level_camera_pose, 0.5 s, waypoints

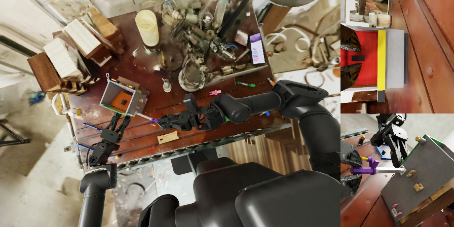R -59 563 -41, -89 46 -9, 28 67 69, 14. L -244 592 13, 35 35 87, -93 0 37, 22. Camera 700, -1 100 0, 100 1 0
R485641240411546491528567569014 L439648253535535587407500537022

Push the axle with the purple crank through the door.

R477640243411546492528567569000
